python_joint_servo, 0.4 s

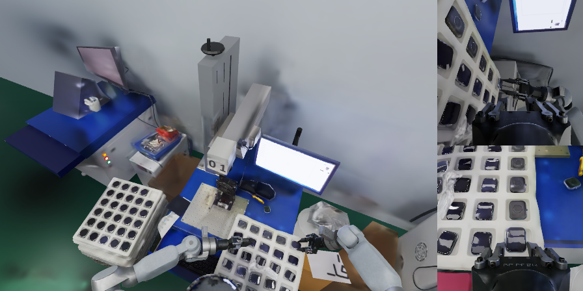R joints 5 9 -67 87 36 -5 -56, 411 -393 67, 17 49 -85, 95 -33 0, 40. L joints 40 -48 34 -103 -130 22 0, 384 -143 159, 20 -96 -18, 4 -17 98, 32. Camera -40 -18 1295, 68 4 -73, 5 -100 -1
right.servo_j([0.080, 0.158, -1.175, 1.513, 0.623, -0.079, -0.969])
right.gripper.move(0.040)
left.servo_j([0.696, -0.845, 0.588, -1.792, -2.275, 0.378, -0.005])
left.gripper.move(0.032)

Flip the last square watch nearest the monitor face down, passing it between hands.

right.servo_j([0.145, 0.166, -1.135, 1.582, 0.603, -0.095, -1.076])
right.gripper.move(0.000)
left.servo_j([0.683, -0.840, 0.605, -1.792, -2.283, 0.369, 0.003])
left.gripper.move(0.033)
